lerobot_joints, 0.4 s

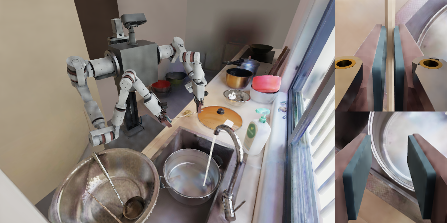R joints 152 -85 -101 -100 48 127 -5, 488 -129 185, 30 42 -85, 77 -64 -4, 25. L joints -147 -107 139 -87 -35 136 -128, 509 91 176, 7 13 -99, 87 -49 0, 5. Camera 979 -579 713, -61 55 -56, 67 74 0
{"right_j1.pos": 151.7, "right_j2.pos": -84.9, "right_j3.pos": -101.0, "right_j4.pos": -99.9, "right_j5.pos": 47.9, "right_j6.pos": 127.4, "right_j7.pos": -5.5, "right_grip.pos": 31, "left_j1.pos": -146.8, "left_j2.pos": -106.8, "left_j3.pos": 138.6, "left_j4.pos": -87.2, "left_j5.pos": -34.8, "left_j6.pos": 135.6, "left_j7.pos": -127.8, "left_grip.pos": 6}

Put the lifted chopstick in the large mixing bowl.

{"right_j1.pos": 152.0, "right_j2.pos": -87.5, "right_j3.pos": -102.5, "right_j4.pos": -99.9, "right_j5.pos": 47.9, "right_j6.pos": 126.9, "right_j7.pos": -5.3, "right_grip.pos": 32, "left_j1.pos": -146.8, "left_j2.pos": -106.8, "left_j3.pos": 138.6, "left_j4.pos": -87.2, "left_j5.pos": -34.8, "left_j6.pos": 135.6, "left_j7.pos": -127.8, "left_grip.pos": 0}
